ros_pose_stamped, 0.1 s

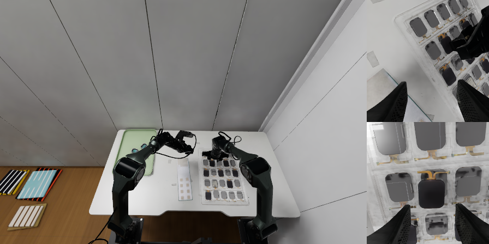R 379 -155 62, 1 0 -100, -7 -100 0, 45. L 388 10 163, 14 -62 -77, -50 -72 48, 48. Camera -78 52 977, 65 0 -76, 1 -100 1
right_pose: {position: {x: 0.3789, y: -0.1550, z: 0.0620}, orientation: {x: 0.999, y: -0.036, z: 0.004, w: 0.001}}
right_gripper: {position: 0.0455}
left_pose: {position: {x: 0.3879, y: 0.0103, z: 0.1628}, orientation: {x: 0.915, y: -0.223, z: 0.150, w: 0.301}}
left_gripper: {position: 0.0477}

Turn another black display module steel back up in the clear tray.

right_pose: {position: {x: 0.3759, y: -0.1561, z: 0.0513}, orientation: {x: 0.999, y: -0.038, z: 0.001, w: 0.000}}
left_pose: {position: {x: 0.3946, y: 0.0087, z: 0.1714}, orientation: {x: 0.915, y: -0.205, z: 0.155, w: 0.310}}
left_gripper: {position: 0.0465}
